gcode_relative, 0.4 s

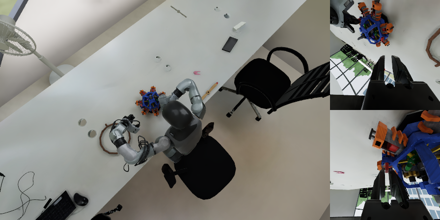R 280 -97 94, 39 -27 -88, 58 81 1, 7. L 287 168 201, 35 -54 -76, 5 83 -56, 15. Camera -76 196 1235, 23 -20 -95, -68 -74 -1

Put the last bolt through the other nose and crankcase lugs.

T1 G91 G1 X-1.7 Y-1.4 Z3.0 A0.1 B-0.1 C-0.3 S21.5
T2 G91 G1 X0.0 Y0.0 Z0.0 A0.0 B0.0 C0.0 S14.7
